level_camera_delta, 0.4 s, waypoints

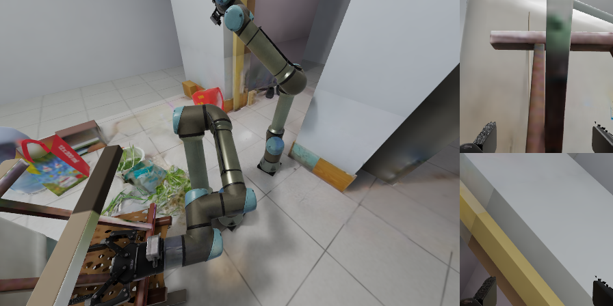R -34 70 1216, -3 27 96, -74 -65 16, 87. L -328 417 46, -92 -29 -27, -27 -2 96, 88. Camera 915, 0 71 70, 100 0 0

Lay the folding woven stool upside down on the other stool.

R500500500500500500500 L525499507500495500500
